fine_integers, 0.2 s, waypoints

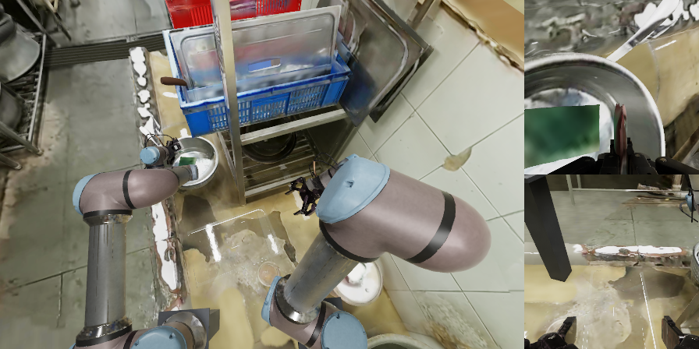R 428 -179 522, -19 68 -71, 96 27 -1, 87. L 850 395 301, 57 -7 -82, 81 -9 57, 8. Camera 123 -8 1427, 44 -6 -89, -7 -100 3
42786,-17878,52249,-14811,-19477,-6058,8699,84957,39522,30093,19583,17568,5506,817

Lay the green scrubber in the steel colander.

42781,-17885,52246,-14813,-19492,-6051,8732,85349,39396,27721,19594,17569,5491,37
